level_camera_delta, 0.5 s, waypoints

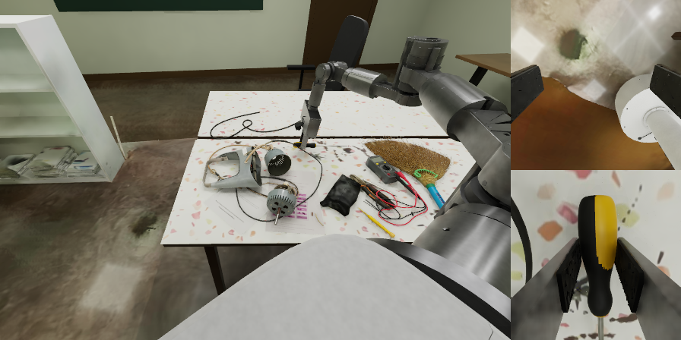R 217 578 818, -8 100 0, 4 0 100, 27. L -635 576 75, 0 100 2, 81 -1 59, 94. Base. Head -36 42. Camera 626, 0 67 74, 100 -1 0

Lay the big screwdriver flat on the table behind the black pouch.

R497507502500496500473 L500500500500500500500 B500500500
